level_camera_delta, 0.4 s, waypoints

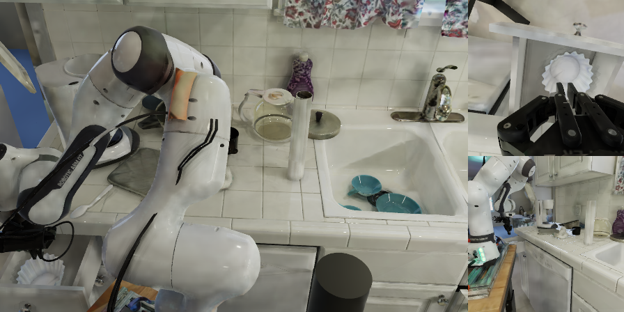R -498 915 759, -1 100 9, -99 0 -13, 12. Camera 1095, 0 62 78, 100 0 0

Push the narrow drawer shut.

R485508436515501502499
